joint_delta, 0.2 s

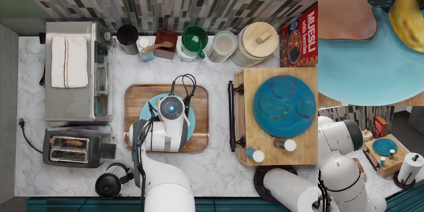R joints 13 16 -11 -135 6 150 96, 513 10 40, 0 -1 -100, 99 -16 0, 35. Camera 482 39 1088, 5 1 -100, 0 -100 -1

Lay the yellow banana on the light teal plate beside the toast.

R497504503502506504494466
